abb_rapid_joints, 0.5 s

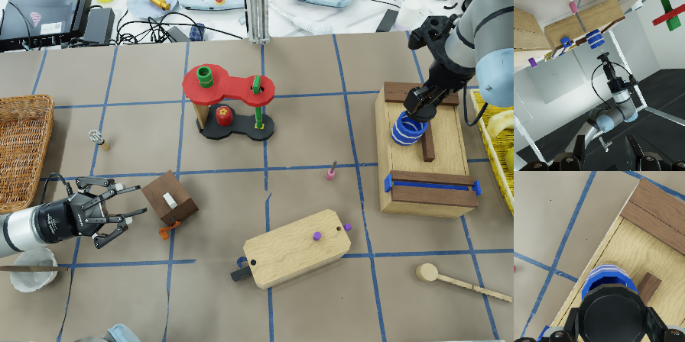R joints 79 -78 97 -113 -89 -37, 589 -349 201, 3 1 -100, 42 -91 0, 61. L joints -47 -98 -127 -142 31 33, 384 238 250, 22 -97 5, 86 22 46, 40. Camera 174 -3 817, 41 3 -91, -3 -100 -4
T_ROB_R: MoveAbsJ [78.5,-77.5,97.2,-112.9,-88.8,-36.5], vmax, fine, tool0;
T_ROB_R: g_MoveTo 60.7;
T_ROB_L: MoveAbsJ [-46.7,-97.8,-127.0,-141.9,31.3,33.0], vmax, fine, tool0;
T_ROB_L: g_MoveTo 39.8;

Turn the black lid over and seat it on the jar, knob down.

T_ROB_R: MoveAbsJ [78.4,-76.4,98.0,-114.3,-88.9,-36.1], vmax, fine, tool0;
T_ROB_R: g_MoveTo 20.3;
T_ROB_L: g_MoveTo 39.5;
